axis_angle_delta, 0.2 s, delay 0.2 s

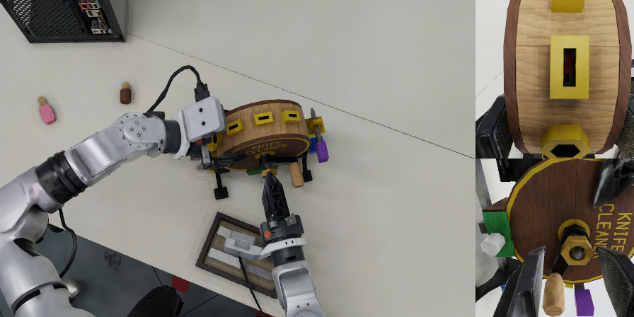R 328 -3 125, 83 56 -1, 3 -1 100, 39. L 371 71 155, 48 -71 -51, -83 -55 -1, 62. Camera 105 -38 942, 28 11 -95, 37 -93 0

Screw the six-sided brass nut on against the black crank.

right position: 0.4 -0.3 0.6; rotation: -0.30 -0.91 -0.29 1.7; gripper: 4.0
left position: 0.0 0.0 0.0; rotation: -0.36 0.59 0.72 0.1; gripper: 2.2
